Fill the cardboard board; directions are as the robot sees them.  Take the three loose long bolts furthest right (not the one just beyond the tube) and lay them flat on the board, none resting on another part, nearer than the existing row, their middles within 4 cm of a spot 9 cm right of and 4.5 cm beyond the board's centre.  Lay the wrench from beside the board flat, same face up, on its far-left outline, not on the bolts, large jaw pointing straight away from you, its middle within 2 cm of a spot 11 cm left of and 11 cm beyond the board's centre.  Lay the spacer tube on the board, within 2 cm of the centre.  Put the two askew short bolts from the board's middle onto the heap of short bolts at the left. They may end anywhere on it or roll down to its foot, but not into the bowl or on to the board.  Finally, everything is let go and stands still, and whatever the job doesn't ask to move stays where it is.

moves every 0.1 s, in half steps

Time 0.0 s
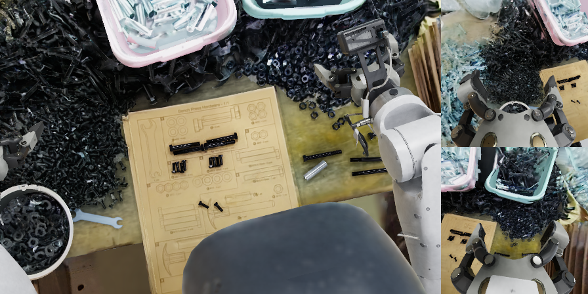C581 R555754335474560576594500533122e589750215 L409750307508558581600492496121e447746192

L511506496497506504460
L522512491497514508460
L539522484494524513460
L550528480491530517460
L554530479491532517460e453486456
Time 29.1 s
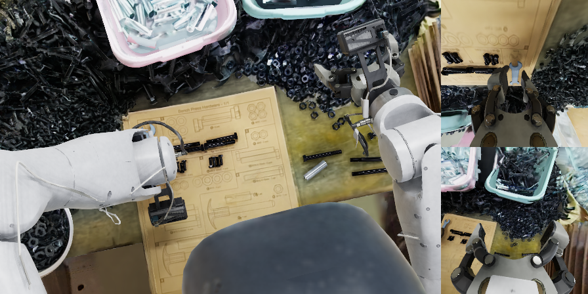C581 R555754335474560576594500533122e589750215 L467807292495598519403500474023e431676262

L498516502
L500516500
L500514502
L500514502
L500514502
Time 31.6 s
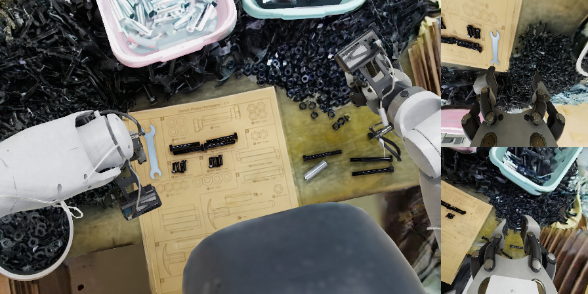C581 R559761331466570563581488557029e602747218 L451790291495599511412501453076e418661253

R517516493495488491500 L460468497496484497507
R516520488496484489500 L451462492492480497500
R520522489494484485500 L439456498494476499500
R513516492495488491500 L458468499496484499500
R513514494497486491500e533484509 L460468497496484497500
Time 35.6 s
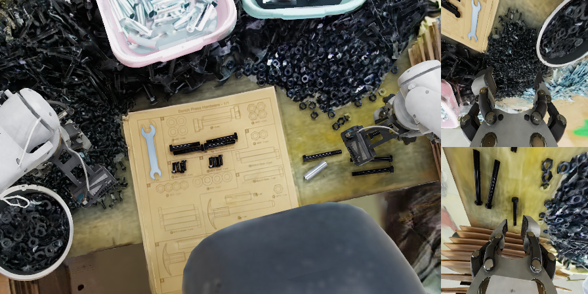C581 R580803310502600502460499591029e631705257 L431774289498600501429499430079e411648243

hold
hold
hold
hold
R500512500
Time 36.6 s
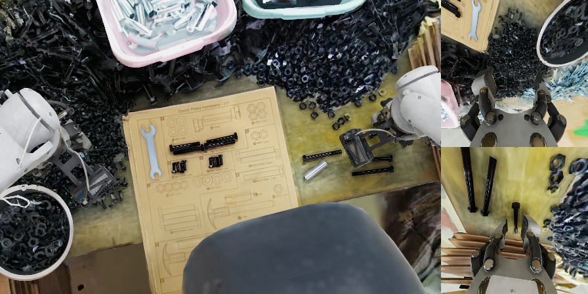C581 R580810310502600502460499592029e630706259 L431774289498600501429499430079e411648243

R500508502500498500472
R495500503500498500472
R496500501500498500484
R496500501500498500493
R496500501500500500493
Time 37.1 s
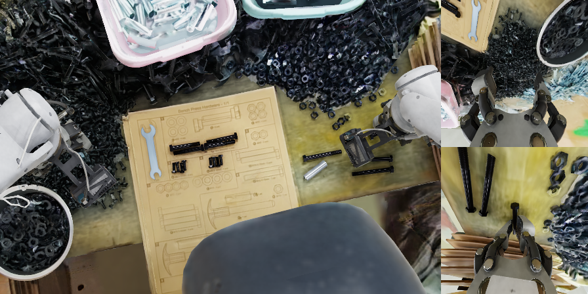C581 R581811310502600501460499592008e629705260 L431774289498600501429499430079e411648243

R496500499500500500493
R498492500
R498484500
R500470502
R502458502
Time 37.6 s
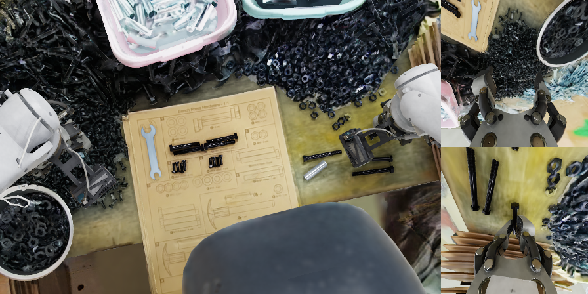C581 R580807309502600501460500592008e630704260 L431774289498600501429499430079e411648243

R501470504e508476503
R501488504e503482505
R504496501
hold
hold
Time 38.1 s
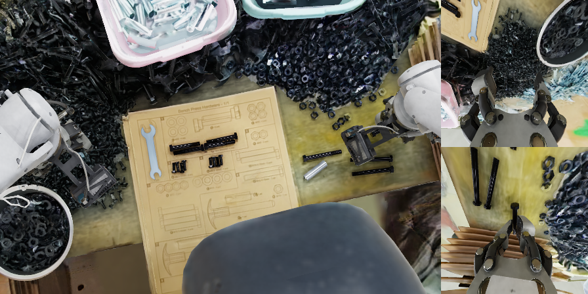C581 R580804310502600501460499592008e631701260 L431774289498600501429499430079e411648243

hold
hold
R485486493
R467472489500504500493
R446476485502506500493
R434484483502506500493
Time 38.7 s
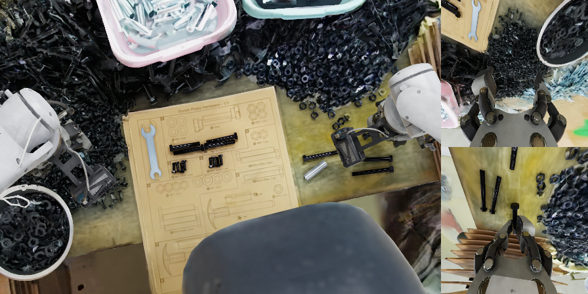C581 R574801307503600501464500593008e630701261 L431774289498600501429499430079e411648243

R423490475500504502493
R448494485
R448498483500502500493e478502525
R440500480500506498493e471506530
R423498475500504500493
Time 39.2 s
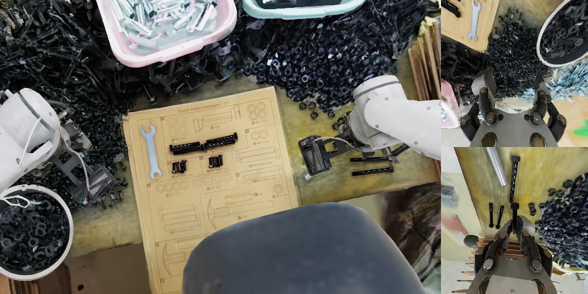C581 R561800303503600501469500595008e625703266 L431774289498600501429499430079e411648243

R448500483
R448502481500502502493
R441502476500506500493
R424500471500504502493
R445500479
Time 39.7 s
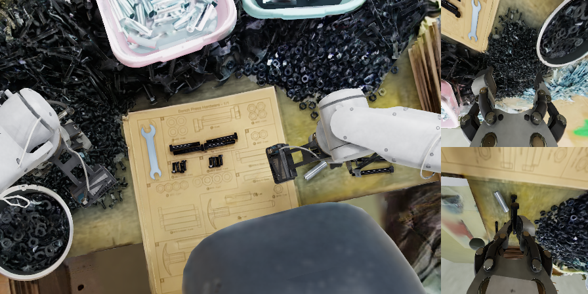C581 R545800298502600502474499597008e617708271 L431774289498600501429499430079e411648243

R447500479498502500493
R439500478500506500493
R423500475500506502493
R448500481
R448504481500502500493
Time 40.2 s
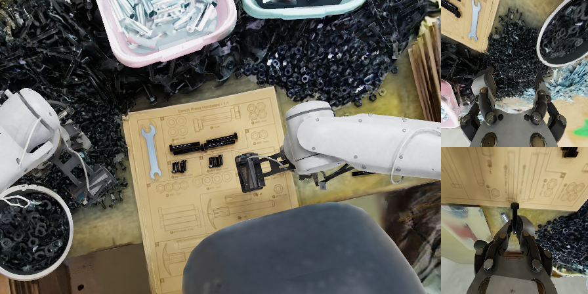C581 R533799293502600501478499598008e608712275 L431774289498600501429499430079e411648243

R440508480500506500493
R430508472500504502493e439506524
R448504481e452496522
R463512490500500498493
R471520493
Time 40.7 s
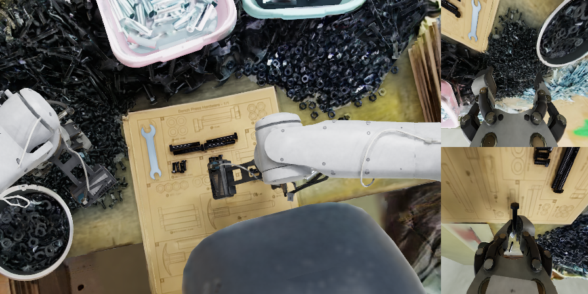C581 R520802289502600501483499599008e597714279 L431774289498600501429499430079e411648243

R476522488500502500493
R479520490e474498510
R487512494e480488513
R494510501
R497512504
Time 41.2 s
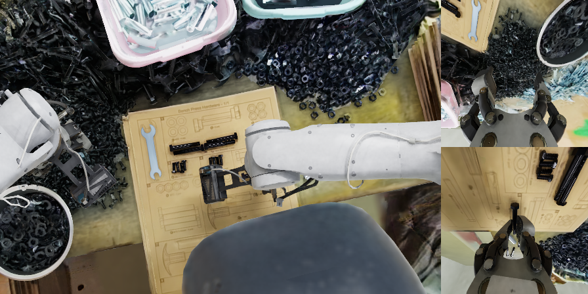C581 R517806288502600501484499599008e592714280 L431774289498600501429499430079e411648243

R500516502
R498516500
R498516498
R498514498e489494506
R498508498500500500514e491492507
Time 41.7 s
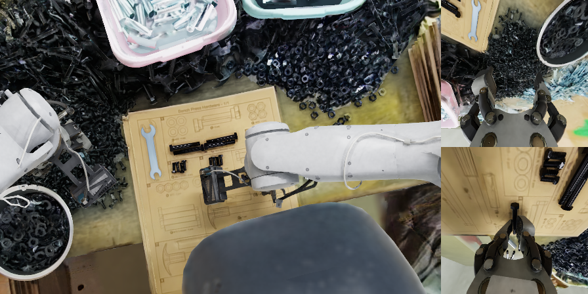C581 R517809288502600501484499599009e591715280 L431774289498600501429499430079e411648243

R499502504500500498512
R500500502500500500510
hold
hold
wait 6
R502478500
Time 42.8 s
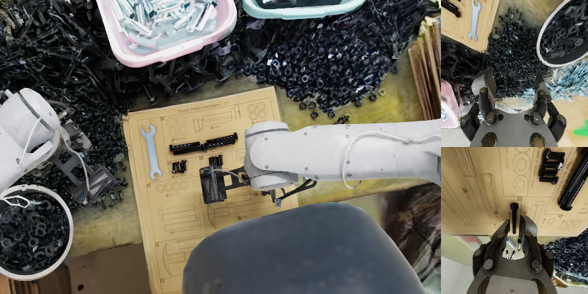C581 R517809288502600501484499599019e591714281 L431774289498600501429499430079e411648243

R502458500
R527456509500502500500
R553464513500506500500
R567472513500508498500
R567484511500506500500
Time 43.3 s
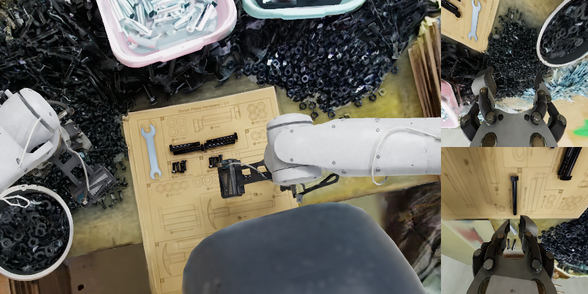C581 R525801289502600501487499599019e600709280 L431774289498600501429499430079e411648243

R571492512500506500500
R575496512500508500500e558472481
R575498512500508500500
R577500513500506498500
R573500512500506498500
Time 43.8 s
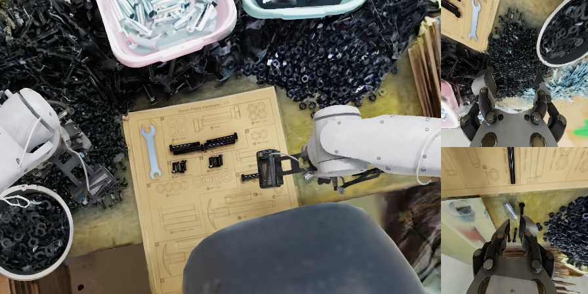C581 R544800292502600501492499600019e616703274 L431774289498600501429499430079e411648243

R573500510500508500500
R573500510500508500500
R567502509500506498500
R543502507
R534506504500504500500
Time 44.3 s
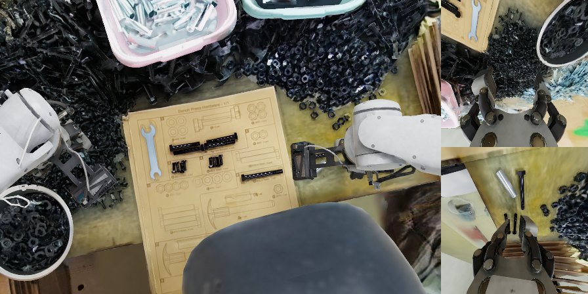C581 R559800295502600501496499600019e625699268 L431774289498600501429499430079e411648243

R532510503
R534512504
R528510503
R522508502498504498500
R518508501e508508487
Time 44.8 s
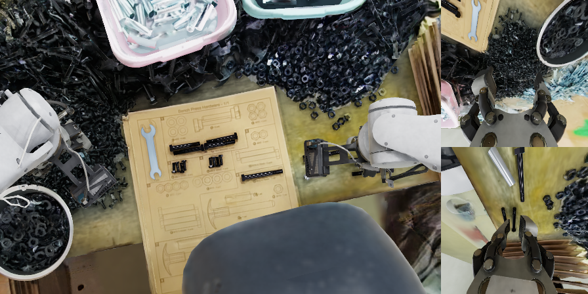C581 R565802296502600501498499600019e628698265 L431774289498600501429499430079e411648243

R516508501e508508487
R516508501
R516506503
R514504502
R508504501
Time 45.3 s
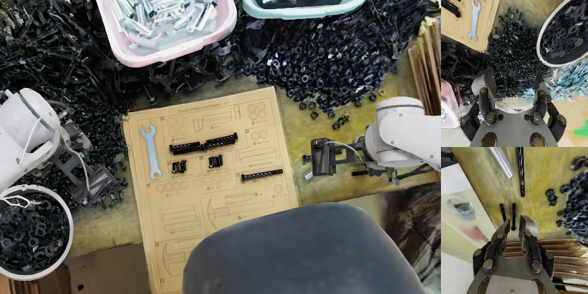C581 R568803296503600501498499600019e630699263 L431774289498600501429499430079e411648243

R504502499
hold
hold
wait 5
R498514500500504500500
R498526500
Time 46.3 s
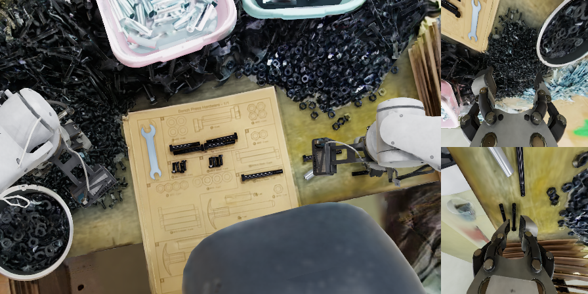C581 R569804296503600501500499600019e630699263 L431774289498600501429499430079e411648243

R498532500
R498532498
R498526498
R498520498
R498510500500502500481
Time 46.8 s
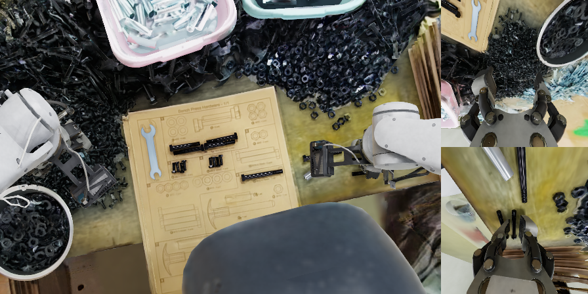C581 R569811296503600500500500600019e627702264 L431774289498600501429499430079e411648243

R498504500500502500481
R498500500500500500491
R498500500500500500493
R498500500500500500493
R498500500500500500493
R498492500
R498484500
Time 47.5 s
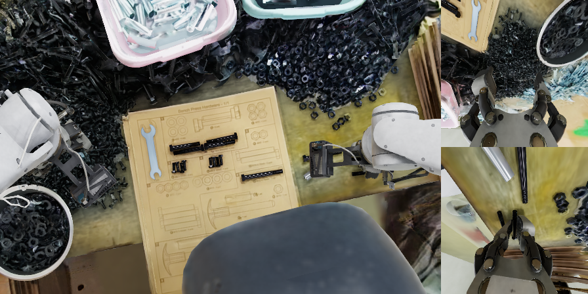C581 R568810295503600500501500600008e627702264 L431774289498600501429499430079e411648243

R500470502
R503458505
R501470506
R501488506
R504496503
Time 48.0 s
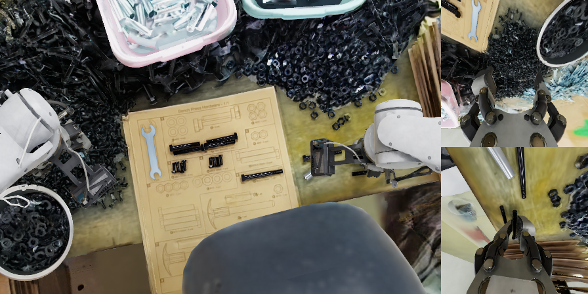C581 R568805296503600500501500600008e629699263 L431774289498600501429499430079e411648243

R504496503
R502496502
hold
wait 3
R484486499500498500493
R468470499500496500493
